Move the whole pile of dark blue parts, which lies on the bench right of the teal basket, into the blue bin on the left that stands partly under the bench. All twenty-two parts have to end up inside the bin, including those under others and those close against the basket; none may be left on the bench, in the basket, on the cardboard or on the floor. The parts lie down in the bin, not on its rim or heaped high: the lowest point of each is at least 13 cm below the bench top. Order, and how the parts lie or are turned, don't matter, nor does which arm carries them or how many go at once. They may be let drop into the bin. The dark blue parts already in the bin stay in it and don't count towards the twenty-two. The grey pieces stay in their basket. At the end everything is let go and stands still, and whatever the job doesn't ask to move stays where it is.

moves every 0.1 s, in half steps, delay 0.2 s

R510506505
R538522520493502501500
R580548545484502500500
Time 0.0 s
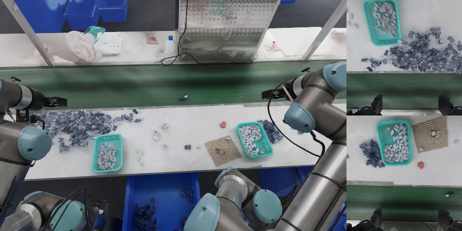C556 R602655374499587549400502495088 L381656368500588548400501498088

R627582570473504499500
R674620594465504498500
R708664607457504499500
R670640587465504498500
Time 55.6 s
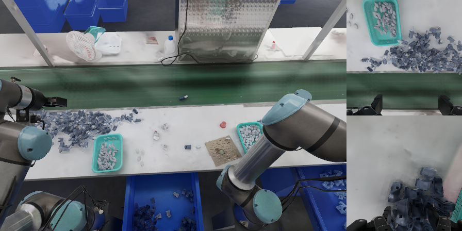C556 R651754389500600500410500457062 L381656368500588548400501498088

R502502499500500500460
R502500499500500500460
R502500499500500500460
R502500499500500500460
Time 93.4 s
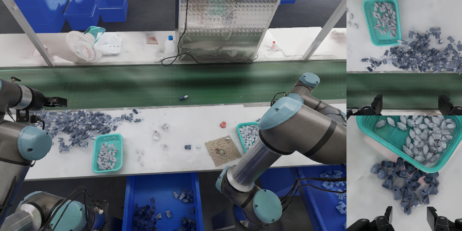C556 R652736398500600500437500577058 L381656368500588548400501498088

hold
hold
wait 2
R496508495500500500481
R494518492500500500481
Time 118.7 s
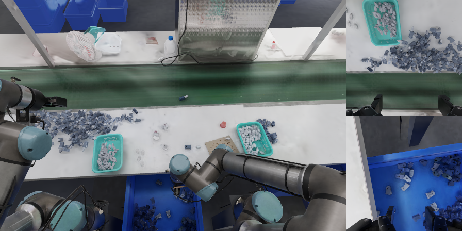C556 R503751311500600500485500401054 L381656368500588548400501498088

R526488640500508500500
R544482680500510500500
R568480717500514500500
R598476747500514500500
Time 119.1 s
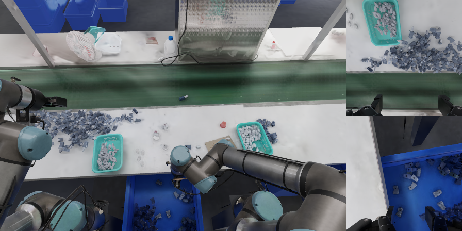C556 R505749323500600500483500401054 L381656368500588548400501498088

R587482696500512500500
R617480710500514500500
R652478720499514498500
R628482677499512498500
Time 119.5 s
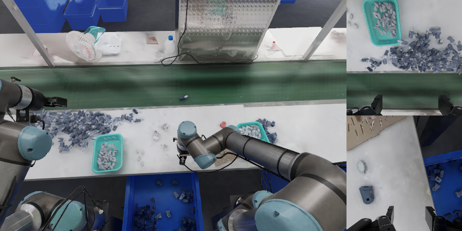C556 R515746350500600500478500402054 L381656368500588548400501498088

R669480695499514498500
R713478700500516500500
R681484659500512500500
R726482665500514500500
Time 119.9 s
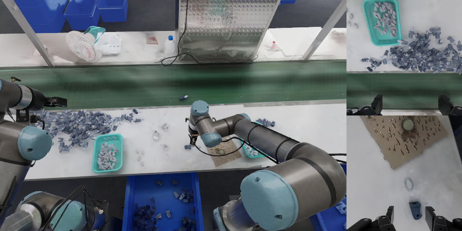C556 R532743374500600500472500404054 L381656368500588548400501498088

R673488616498510501500
R720484621498512501500
R766482621498514501500
R725486593500512500500
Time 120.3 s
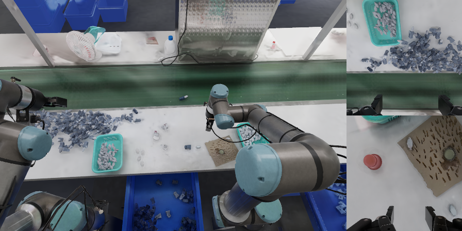C556 R556741392500600500467500405054 L381656368500588548400501498088

R767484587500514500500
R698490555500510500500
R737488546500512500500
R768488533500512500500
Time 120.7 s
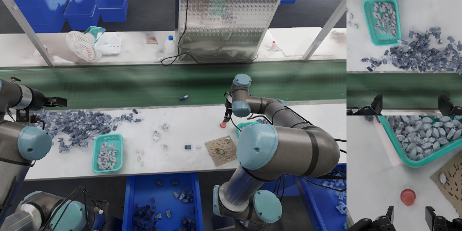C556 R585739404500600500462500407054 L381656368500588548400501498088

R721490520500510500500
R744490507498510501500
R746490491498510501500
R750490477498512501500
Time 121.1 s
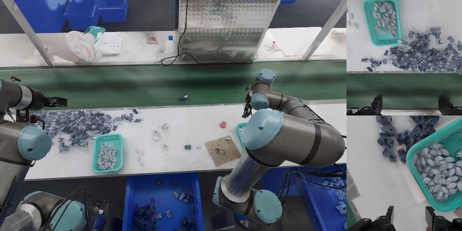C556 R613737408500600501458501409054 L381656368500588548400501498088

R737492468500510500500
R702494463500510500500
R650496467500506500500
R597500476
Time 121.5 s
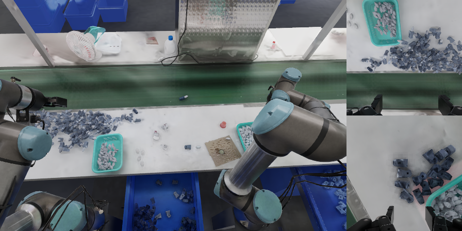C556 R642736406500600500454500411054 L381656368500588548400501498088

R557502484
R529502491
R515504496
R509504498
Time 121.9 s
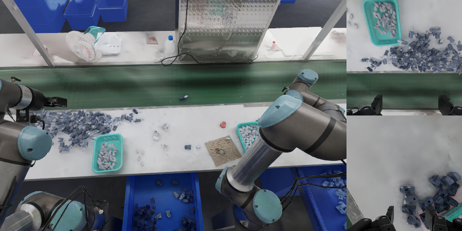C556 R653735403500600500453500412054 L381656368500588548400501498088

R504504499
hold
hold
hold
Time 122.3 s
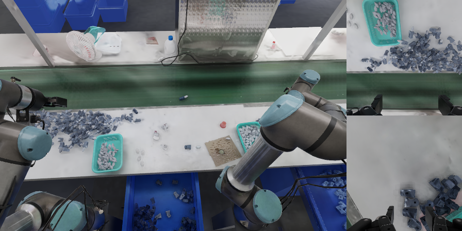C556 R655735403500600500453500412054 L381656368500588548400501498088

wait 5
R502508499
R506518495
R510528494
R514536491
R515540490
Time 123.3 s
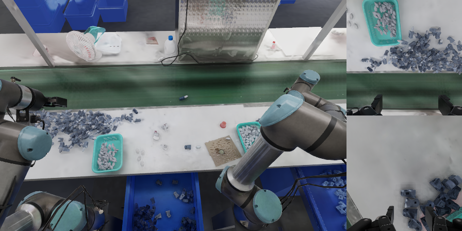C556 R655736403500600500453500412054 L381656368500588548400501498088

R515542490
R512544493
R510546494
R508546494
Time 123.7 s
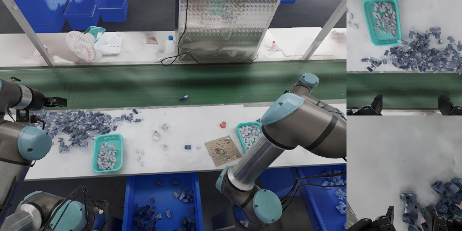C556 R656741402500600500453500412054 L381656368500588548400501498088

R506546495
R505546496
R503546497
R503546497
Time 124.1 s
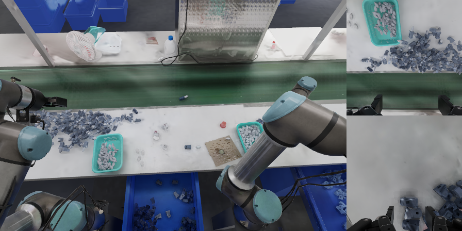C556 R657746402500600500453500412054 L381656368500588548400501498088

R503548497
R502548496
R500548497
R500546497
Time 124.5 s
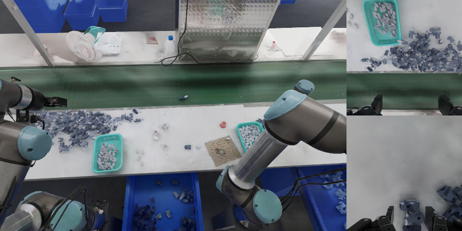C556 R657752402500600500453500412054 L381656368500588548400501498088

R500546497
R502540499
R502534499
R502524499500502500460
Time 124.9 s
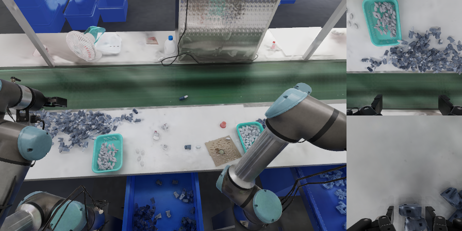C556 R657757402500600500453500412054 L381656368500588548400501498088

R500516497500502500460
R500508497500502500460
R500504497
R500504497498500501462
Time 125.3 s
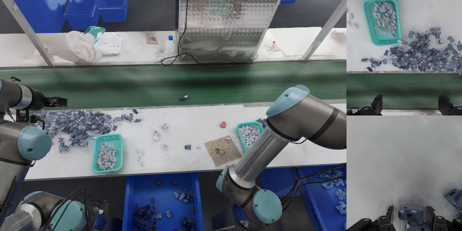C556 R657759402500600501453500412039 L381656368500588548400501498088

R500502497498500501464
R500502497498500501464
R500502497498500501464
R500502497
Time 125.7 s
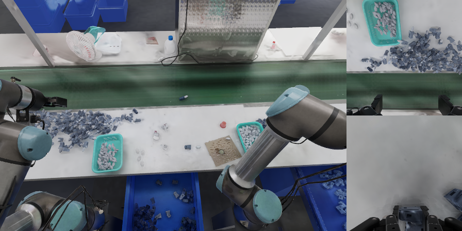C556 R657759402500600500452500412037 L381656368500588548400501498088

R502504499
R502504499
hold
R502456499
R502408499
R502362499
R503328500
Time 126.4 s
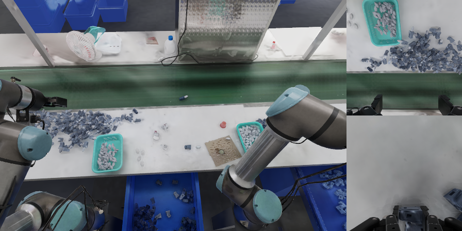C556 R657758401499600500452499412037 L381656368500588548400501498088

R502360499
R481372508
R460386521
R460416521
